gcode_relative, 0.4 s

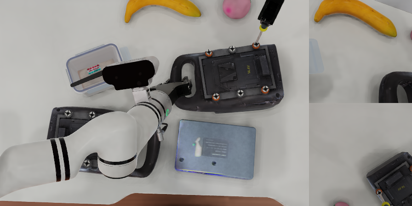R 456 -146 242, 7 -6 -100, -89 45 -9, 19. L 398 15 43, 58 -26 -77, 2 -94 34, 34. Camera 139 9 800, 27 7 -96, 2 -100 -7

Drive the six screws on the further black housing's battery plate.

T1 G91 G1 X0.9 Y-0.5 Z-7.0 A-0.5 B-0.1 C1.5 S0.0
T2 G91 G1 X0.0 Y0.0 Z0.0 A0.0 B0.0 C0.0 S0.0
